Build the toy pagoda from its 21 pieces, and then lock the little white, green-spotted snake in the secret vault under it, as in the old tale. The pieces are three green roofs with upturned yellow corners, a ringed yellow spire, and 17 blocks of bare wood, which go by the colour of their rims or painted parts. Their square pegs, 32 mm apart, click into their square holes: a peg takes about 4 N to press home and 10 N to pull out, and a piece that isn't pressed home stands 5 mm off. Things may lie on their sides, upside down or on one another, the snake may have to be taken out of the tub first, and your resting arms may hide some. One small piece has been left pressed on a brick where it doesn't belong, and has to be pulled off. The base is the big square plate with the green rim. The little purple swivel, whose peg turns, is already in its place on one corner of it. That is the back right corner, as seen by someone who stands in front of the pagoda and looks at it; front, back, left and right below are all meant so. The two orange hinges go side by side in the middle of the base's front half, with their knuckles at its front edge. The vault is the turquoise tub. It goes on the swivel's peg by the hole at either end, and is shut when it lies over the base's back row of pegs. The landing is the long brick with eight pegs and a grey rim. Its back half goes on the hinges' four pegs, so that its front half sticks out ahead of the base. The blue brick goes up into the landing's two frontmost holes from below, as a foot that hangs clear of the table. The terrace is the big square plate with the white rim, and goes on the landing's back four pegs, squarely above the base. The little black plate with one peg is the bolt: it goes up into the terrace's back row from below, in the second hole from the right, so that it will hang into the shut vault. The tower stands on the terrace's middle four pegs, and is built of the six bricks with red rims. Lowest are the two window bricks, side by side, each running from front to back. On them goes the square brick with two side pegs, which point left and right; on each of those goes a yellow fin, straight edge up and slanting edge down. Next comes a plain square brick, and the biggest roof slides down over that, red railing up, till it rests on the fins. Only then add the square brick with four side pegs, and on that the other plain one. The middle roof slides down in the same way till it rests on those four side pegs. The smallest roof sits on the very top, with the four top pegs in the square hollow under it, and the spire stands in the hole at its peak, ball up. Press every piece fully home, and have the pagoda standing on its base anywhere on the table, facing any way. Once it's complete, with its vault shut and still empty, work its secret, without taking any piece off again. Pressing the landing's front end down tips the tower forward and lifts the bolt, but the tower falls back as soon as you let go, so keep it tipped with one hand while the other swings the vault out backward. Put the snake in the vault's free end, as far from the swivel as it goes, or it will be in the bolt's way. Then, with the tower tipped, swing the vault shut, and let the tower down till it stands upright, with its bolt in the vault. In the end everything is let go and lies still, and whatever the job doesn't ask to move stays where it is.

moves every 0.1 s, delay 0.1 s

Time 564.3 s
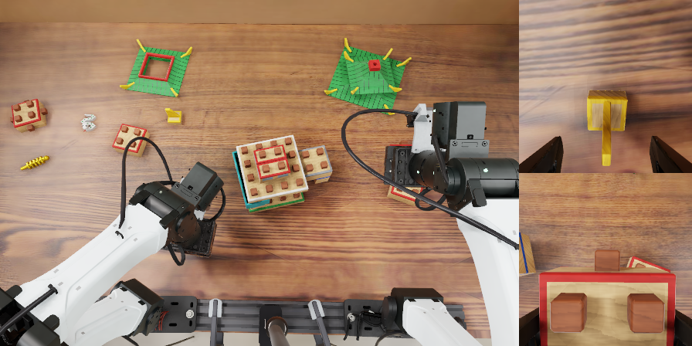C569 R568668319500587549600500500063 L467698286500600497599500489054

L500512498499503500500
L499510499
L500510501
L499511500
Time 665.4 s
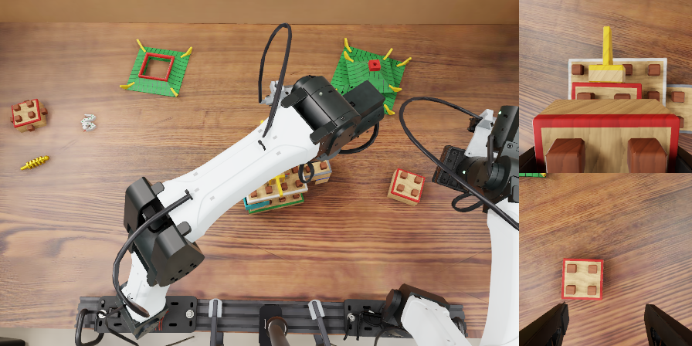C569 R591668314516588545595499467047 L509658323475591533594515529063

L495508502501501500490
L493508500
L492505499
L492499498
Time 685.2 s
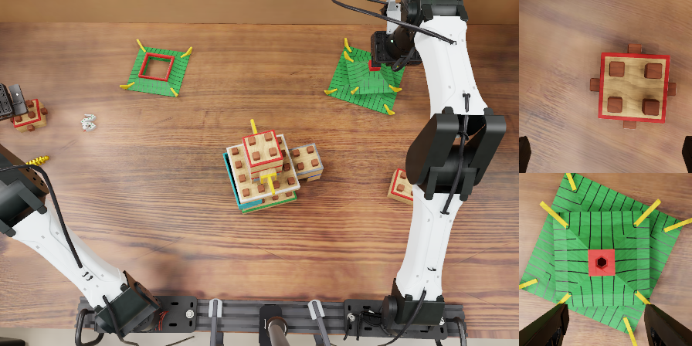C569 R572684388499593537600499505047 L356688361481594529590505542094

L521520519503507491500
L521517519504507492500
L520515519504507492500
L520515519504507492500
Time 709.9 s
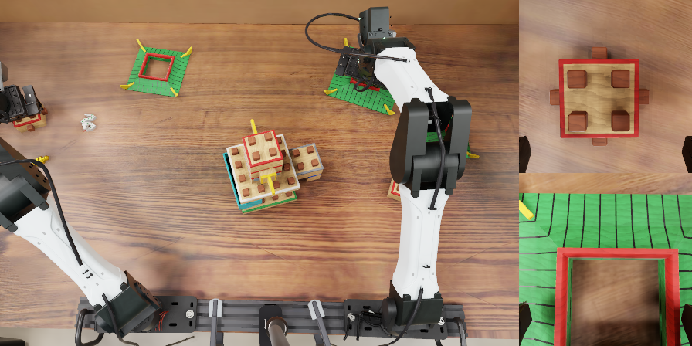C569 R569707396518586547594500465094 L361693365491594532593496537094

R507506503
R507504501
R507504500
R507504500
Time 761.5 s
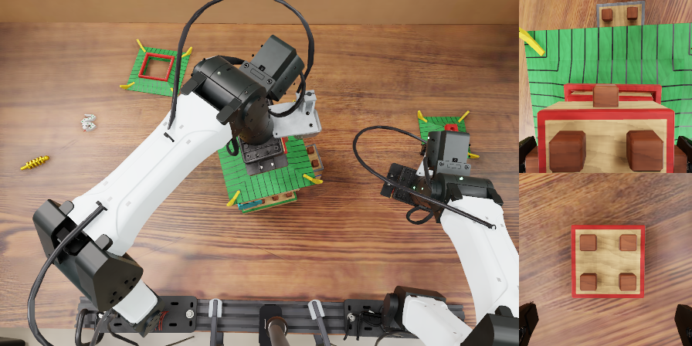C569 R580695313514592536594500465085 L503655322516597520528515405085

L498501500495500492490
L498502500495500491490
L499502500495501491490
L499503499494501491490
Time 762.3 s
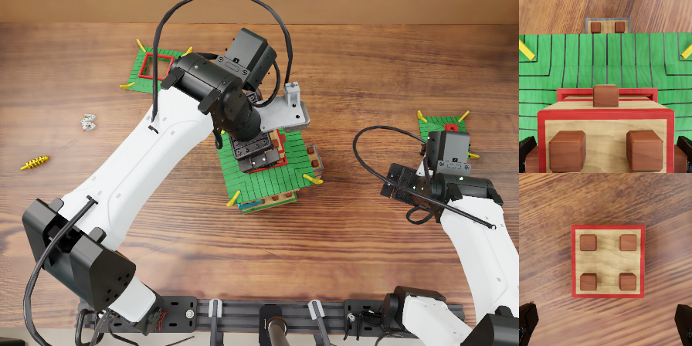C569 R580695313514592536594500465085 L503657322533594510530500405085

L498506498496500499490
L497508498496500501490
L496513497495499503490
L494518496494499505490
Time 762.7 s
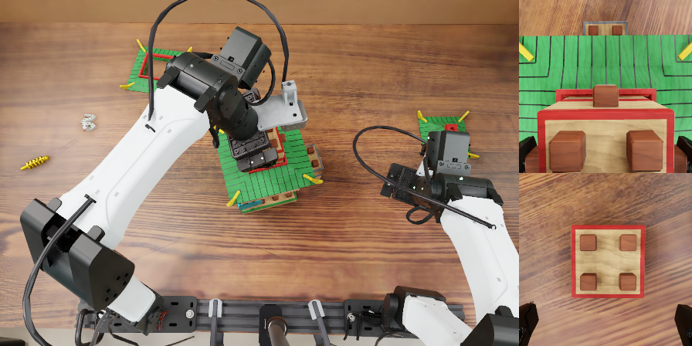C569 R580695313514592536594500465085 L502657322535593508530497405085

L492523495493499506490
L491527494491499508490
L491527495492499508490
L490530495491499509490
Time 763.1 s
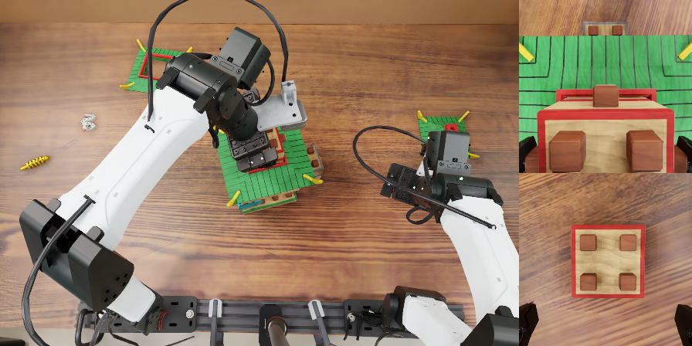C569 R580695313514592536594500465085 L502657322536593508530497405085

L489534494490499510490
L488536494489499511490
L488539493488499511490
L487541493488499512490
L486544492487498513490
L486544493487498513490
L486543493487498513490
L486543493488499513490
L486543493488499513490
L486543493488498513490
L486542493488498513490
L486542493488499513490
L486542493488499513490
L486542493488499513490
L485542492487498514490
L485546492486498515490
L484549492486498515490
L483552491486498516490
L482554491485498516490
L481556490485498517490
L481557490484498518490
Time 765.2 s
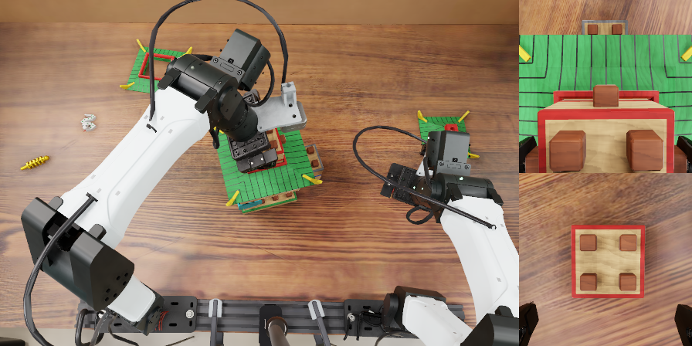C569 R580695313514592536594500465085 L502658322536593508529497404085

L480559489484498518490
L479559488484498518490
L478560487483498519490
L478560487483498519490
L478561488484498519490
L478563487484498519490
L478564487483498519490
L500500500500500500490
hold
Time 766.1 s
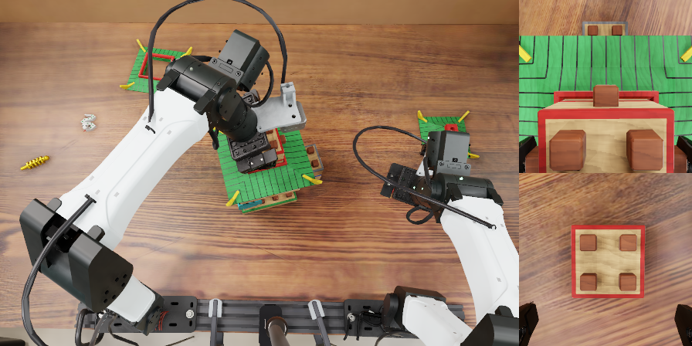C569 R580695313514592536594500465085 L503658322536593508530497405085

L499509499497500502490
L498509498497500502490
L498509498497500502490
L498509498497500503490
L498509498497500503490
L499509498497500502490
L499509498497500502490
L498509498497500503490
L498509498497500503490
L498509498497500502490
R502509505 L498509498497500502514
R504518509 L499509498497500503510
R505530508499499500500 L498502498498500501509
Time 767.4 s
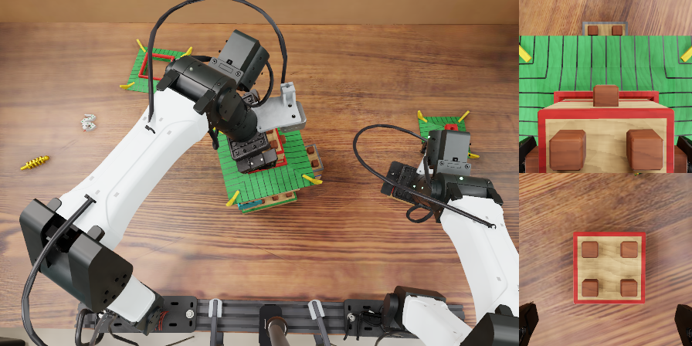C569 R581695315514591538593501464085 L502659322535593508530497405090

R505539503496499501500 L502489499499501498500
R503539499495498501500 L499476497499501497500
R502535499495498501500 L497461498501502496500
R501528496495498500500 L495453509503499494500
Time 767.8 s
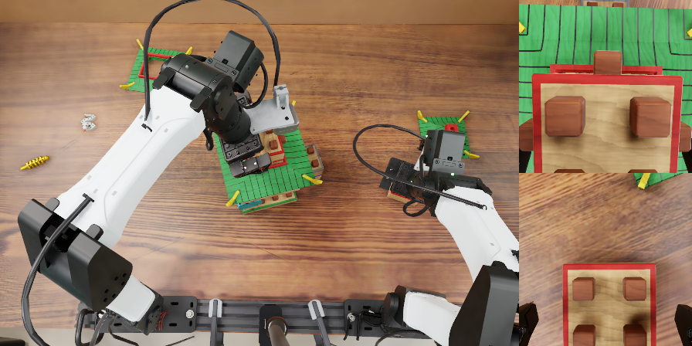C569 R583703320514590540593501464085 L498658321531595506532495405094

R500523495495499500500 L492454518504497494500
R500518493496499500500 L495464519503496494500
R500514493496499500500 L497482527502494494500
R500512491496499500500 L497493533501491494500
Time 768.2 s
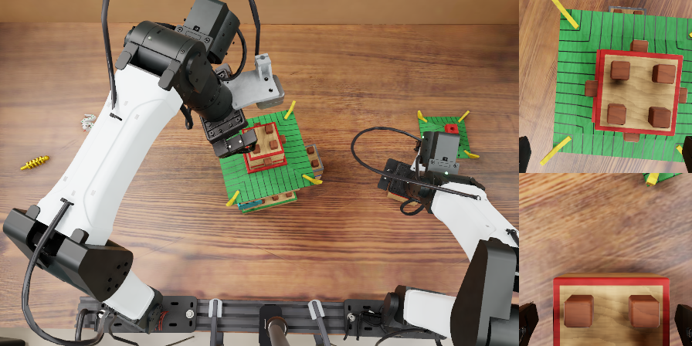C569 R584708322514591540593501464085 L492645326532594512538499408094

R500511492496499500500 L495498539501488494500
R500510492496499500500 L500497531501491494500
R499510492496499500500 L499496530501490494500
R500509492497499500500 L496495533502488494500
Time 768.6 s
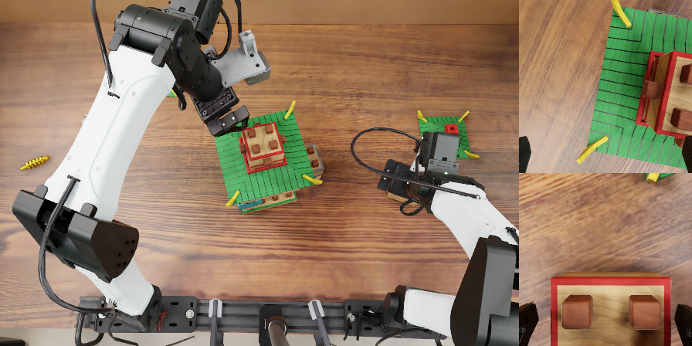C569 R584708321514591539593501464085 L488647337532594516548499412094

R500509492497499500500 L491497540503486494500
R499509492497499500500 L495498530502489495500
R499509492497499500500 L493499530502489495500
R499509492497499500500 L491498532502488495500
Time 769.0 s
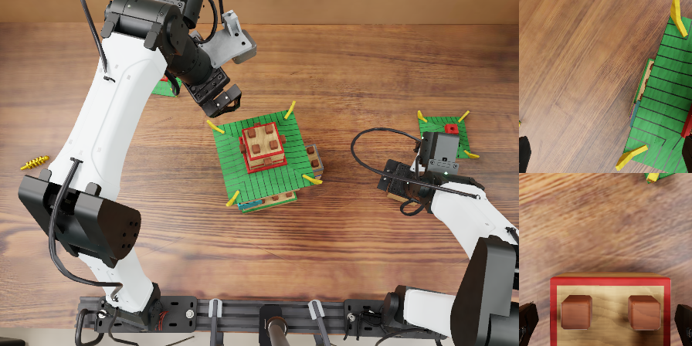C569 R584708321514591539593501465085 L483648347531593522559500420094

R499509492497499500500 L485499539503486495500
R499509492497499500500 L490500530502489495500
R499509492497499500500 L490503528502489495500
R500507494497499500500 L489504530503489495500
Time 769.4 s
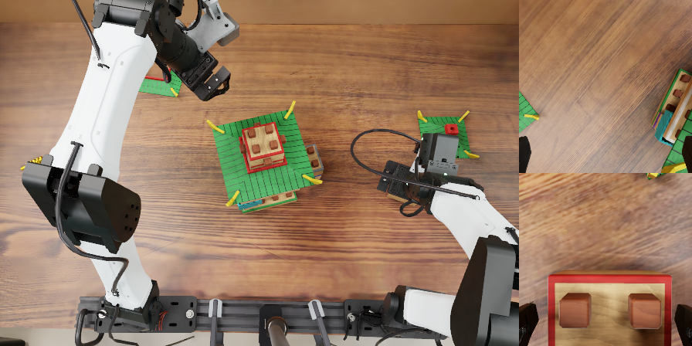C569 R584709321514591539594501465085 L477650358528592528570501428094

R500505496 L484508534503487495500
R500502498 L489507526501490495500
R500502498 L489511523500491495500
R500502498 L489514525502491495500
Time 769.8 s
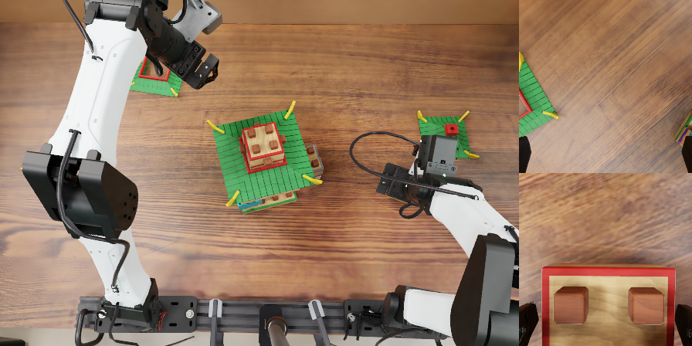C569 R583710320514592538594500465085 L470654367526590534578501437094

R500502498 L485520528502489495500
R500502498 L489522518499492495500
L488528514497492495500
L486530516498491495500
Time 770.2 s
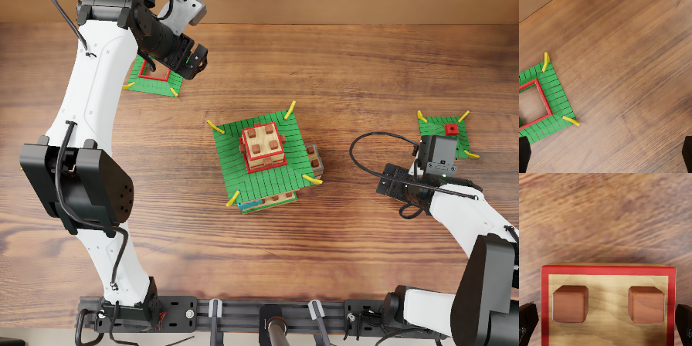C569 R583710320514592537594500465085 L464658375524588542584503446094

L482532519498490495500
L488528513497492496500
L487529512497492496500
L485529513499491495500
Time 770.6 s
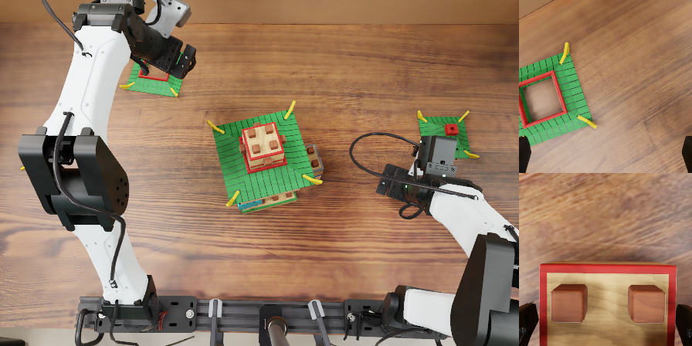C569 R583710319514592537594500465085 L456665380521587545589502455094

L479533515500489495500
L485530509498491495500
L485531507497492495500
L484530509499492495500
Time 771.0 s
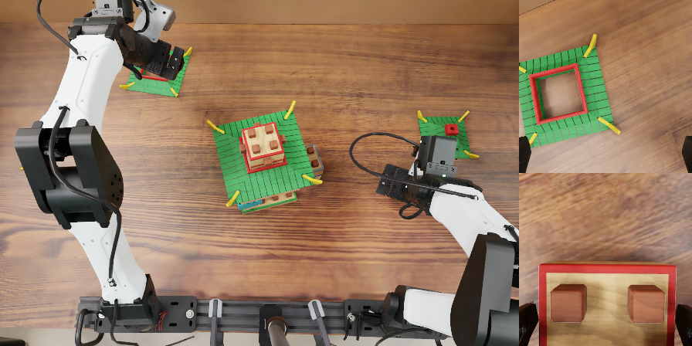C569 R583710319514592537594500465085 L448673385517586549594502465094

L478534510500490494500
L485531506498492495500
L486532504497492494500
L488528506499493495500
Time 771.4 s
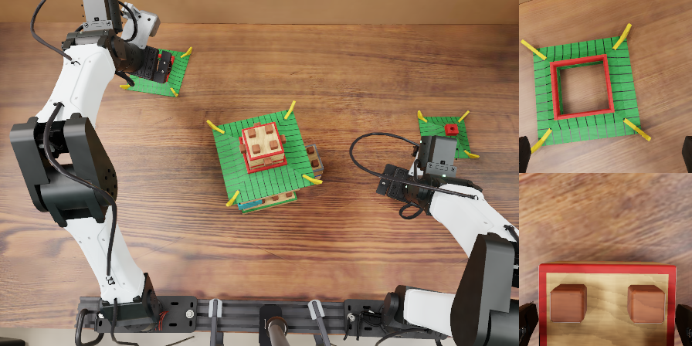C569 R583710319514592537594500465085 L439680388513584552597501475094

L488528505500493495500
L489528503499493495500
L496523503498495495500
L502521506498498495500
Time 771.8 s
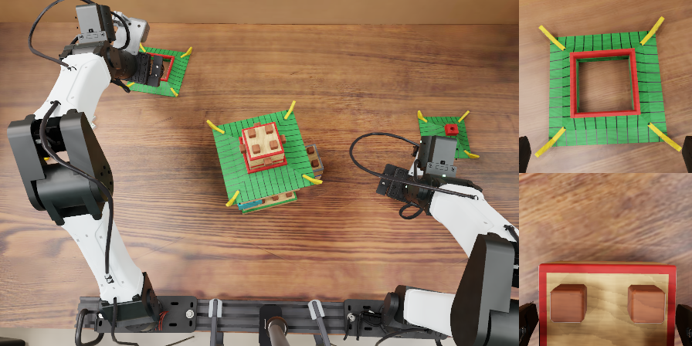C569 R583710319514592537594500465085 L432686389510583555598500483094

L507519508499499496500
L508518509499500496500
L508517508498500496500
L509516508499501496500
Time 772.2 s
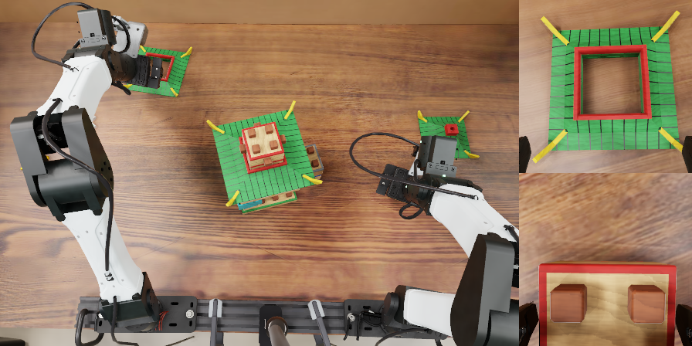C569 R583710319514592537594500465085 L431690390509584554599499485094

L509512511500500497500
L509509512501500497500
L509508511500501497500
L510505510501501497500
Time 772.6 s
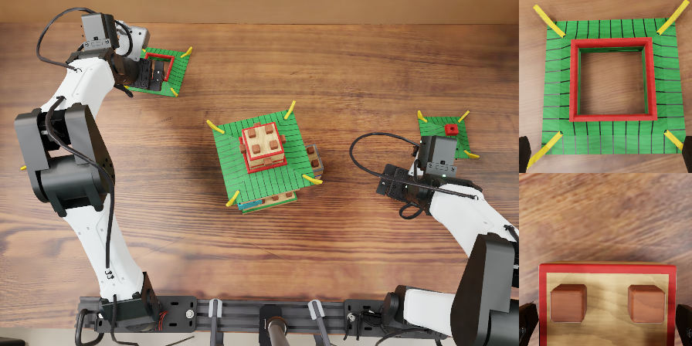C569 R583710319514592537594500465085 L431694391509584553599498485094

L510501511501501497500
L510498511502501497500
L510498511502501497500
L510498511502501497500
L510498511502501497500
L510498511502501497500
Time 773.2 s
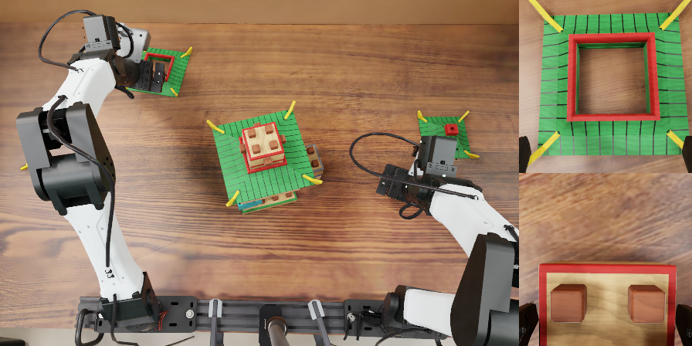C569 R583710319513592537594500465085 L431695391509585552599498486094

L508498509502501497500
L506497506
L507497504
L507497504
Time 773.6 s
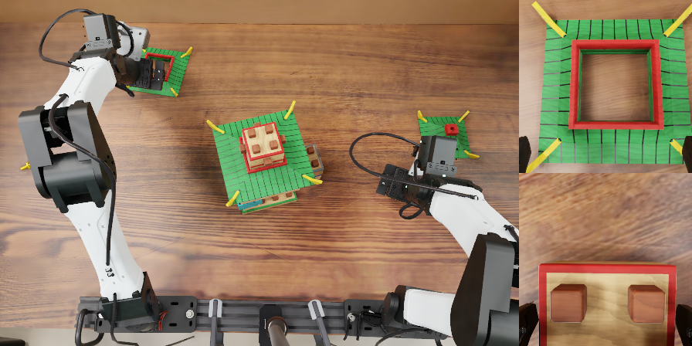C569 R583710319513592537594500465085 L431696393509585553599497487094

L507497503
L507497503
L507497503
L507497503
L507497503
L507497503
L506497503
L505498502
L503500501
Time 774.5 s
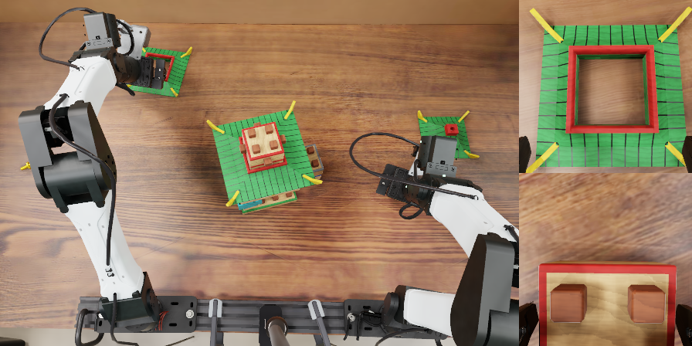C569 R583710319513592537594500465085 L432695393511584554599496486094

L502501500
L502501500
L502501500
L502501500
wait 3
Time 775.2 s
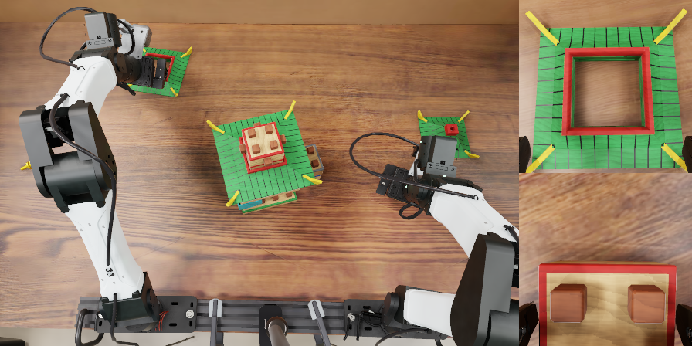C569 R583710319513592537594500465085 L432695393511584554599496485094

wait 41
R500500501500500500460
R500499501500500500460
R500499501500500500460
R500499501500500500460
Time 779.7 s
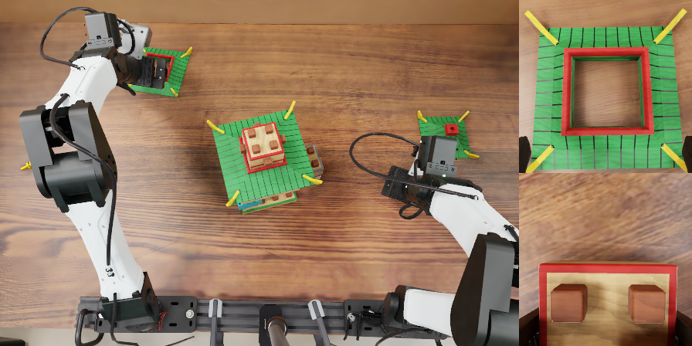C569 R583711319513592537594500466063 L432695393511584554599496485094

R500499501500501500460
hold
R500485501
R500470501
R493451513503498500490
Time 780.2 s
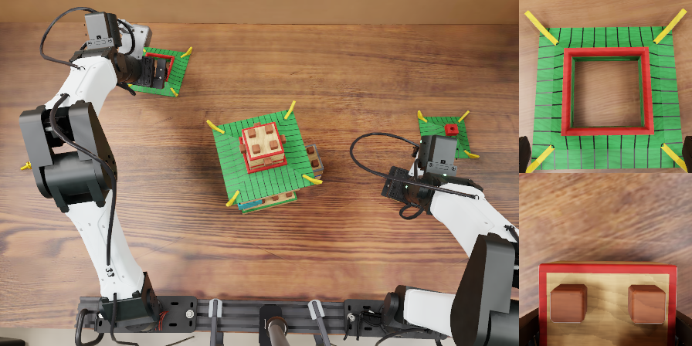C569 R583710317513594533594500465063 L432695393511584554599496485094

R486435530509496500490
R473429544513493500490
R461433545513490501490
R454438539512490501490
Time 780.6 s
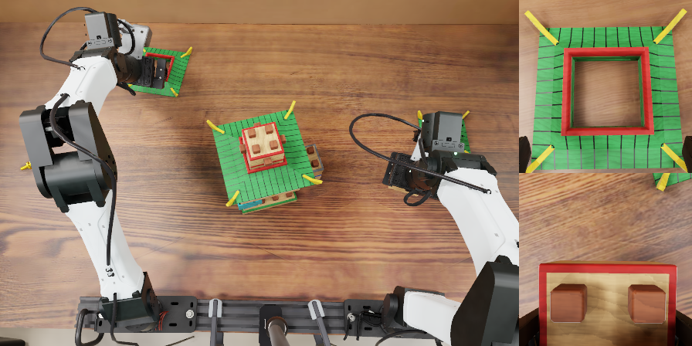C569 R578695322510594534596500472063 L432695393511584554599496485094

R452440534510491502490
R449443527509491503490
R449443523509492503490
R447443516509491503490
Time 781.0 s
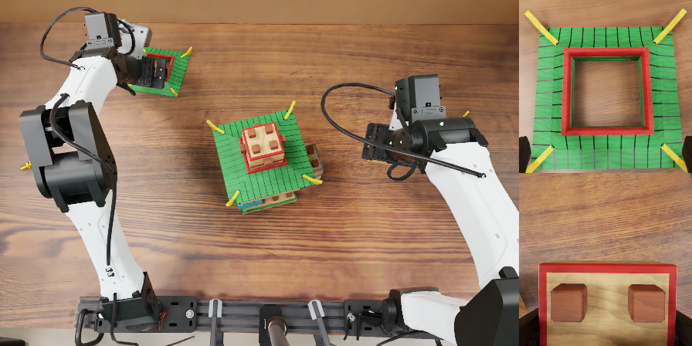C569 R562678331502592540599504486063 L432695393511584554599496485094

R445443512509491503490
R443447505509491504490
R441450501508491504490
R447458496507492504490
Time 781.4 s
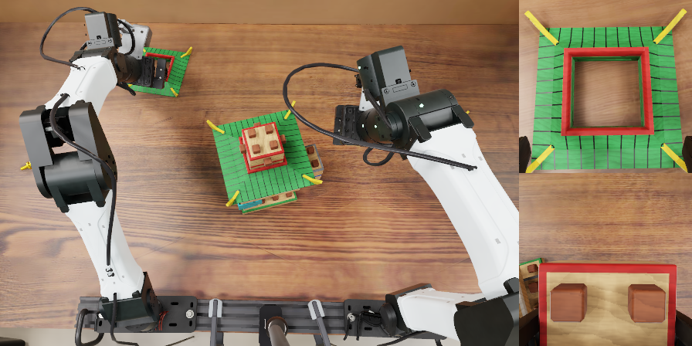C569 R543662333494590544600507500063 L432695393512584554599496485094

R454464495507494504490
R460468493507495504490
R471474497506497504490
R472473494505497504490
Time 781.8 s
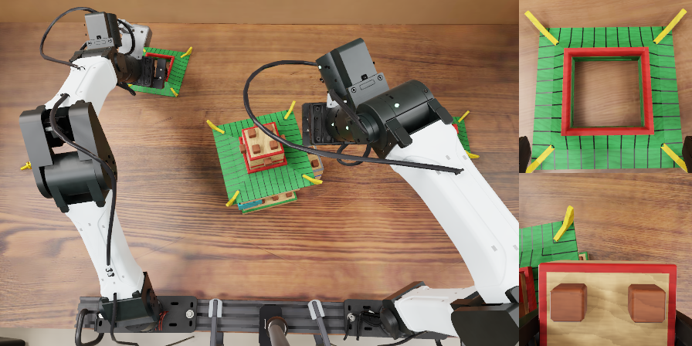C569 R528654331486588546599510511063 L432695393512584554599496485094

R470472490505496504490
R462469487506494505490
R471473491506496504490
R473475490505497504490
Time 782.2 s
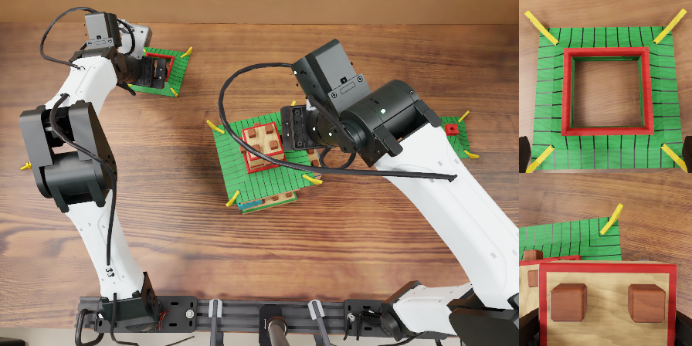C569 R518648327480586546597513519063 L432695393512584554599496485094

R475476489504497504490
R474476488505496504490
R478477489505497504490
R482480491504498504490
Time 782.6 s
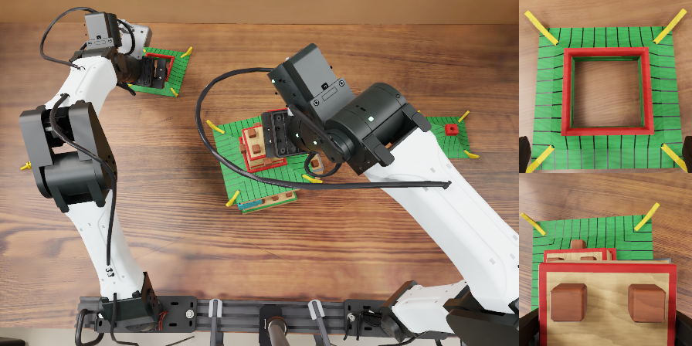C569 R510644323475585546596514525063 L432695393512584554599496485094

R488488495504499503490
R491494497504500503490
R494497498504500503490
R496501496503500502490
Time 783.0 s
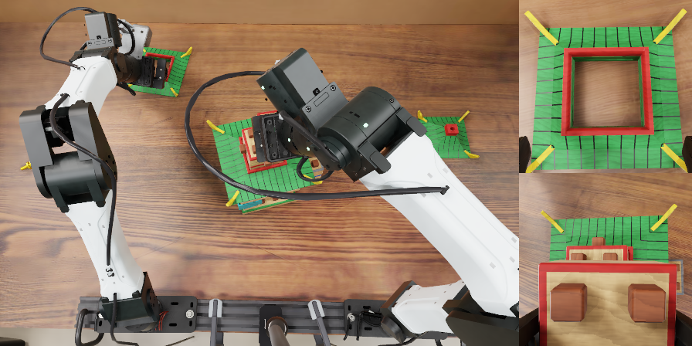C569 R507643322473585546595516527063 L432695393512584554599496485094

R498500495503500502490
R497497494504500503490
R498495494504500503490
R498492494504501503490
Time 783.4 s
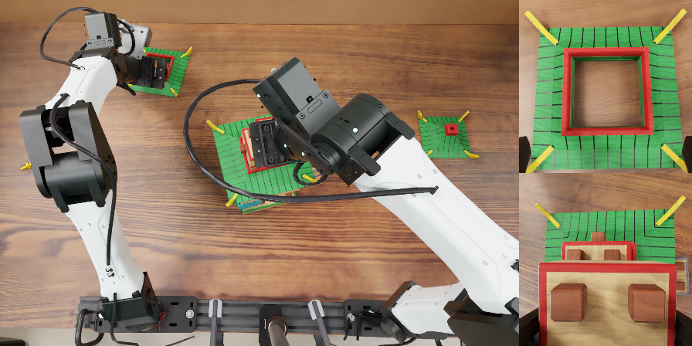C569 R506648321473585545595515528063 L432695393512584554599496485094

R499490496504501503490
R498488497504501503490
R499488497504501503490
R499487498504501503490
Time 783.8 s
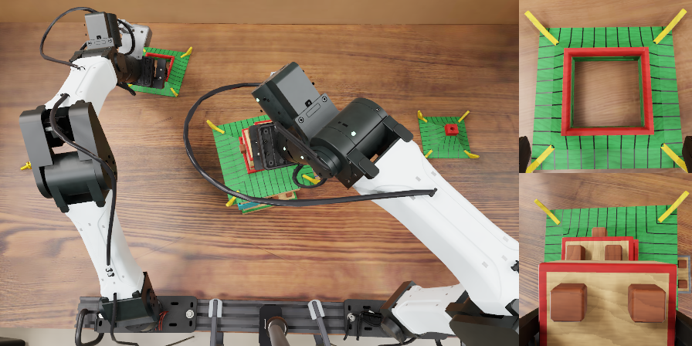C569 R506648320473585545595515527063 L432695393512584554599496485094

R499487497504501503490
R499487497504500503490
R499487498505500503490
R499487497505500503490
R499488497504501503490
R499488497504501503490
R499488498504501503490
R499488497504500503490
R499488497504500503490
R499488497504500503490
R499488497504500503490
R499488497504501503490
R499490498504501502490
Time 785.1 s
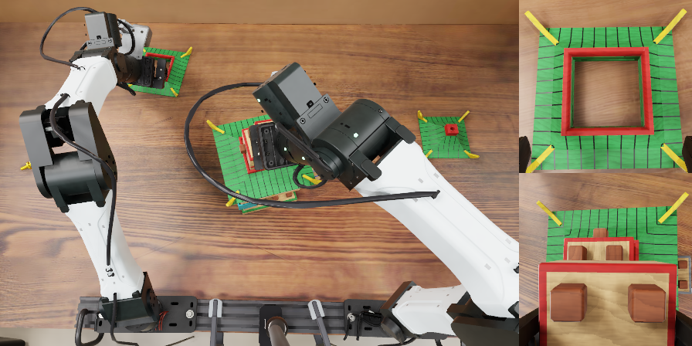C569 R506647320472585546595516528063 L432695393512584554599496485094

R499493499503501501490
R499493499503501501490
R499493499503500501490
R499493499
